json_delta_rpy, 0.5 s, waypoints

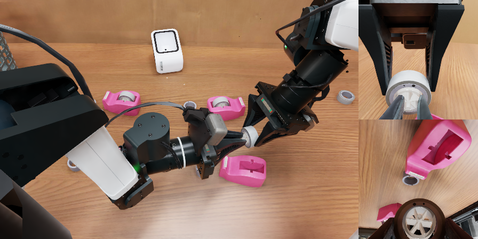R 275 -169 134, -16 47 -87, -95 -33 0, 41. L 264 -140 127, 27 -96 -1, -96 -27 0, 13. Camera -22 -31 545, 63 1 -78, 2 -100 0

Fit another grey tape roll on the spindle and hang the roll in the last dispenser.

{"right": {"position": {"x": -3.8, "y": -9.1, "z": -9.5}, "rotation": {"roll": -0.1, "pitch": 0.0, "yaw": 19.8}, "grip": 0.35}, "left": {"position": {"x": -1.2, "y": 73.3, "z": -2.9}, "rotation": {"roll": 0.7, "pitch": 0.6, "yaw": 0.1}, "grip": 0.12}}
